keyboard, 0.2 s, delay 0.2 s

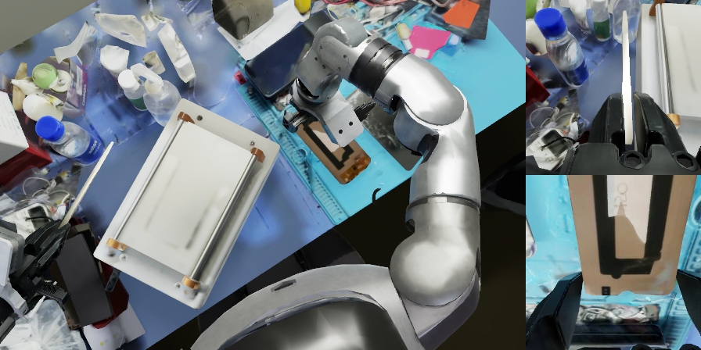R 75 708 239, -1 100 0, -77 -1 -63, 67. L -258 557 38, 33 58 75, 92 -1 -40, 7. Camera 724, 0 98 19, 100 0 0

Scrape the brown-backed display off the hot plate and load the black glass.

R> a1 z14 L> x7
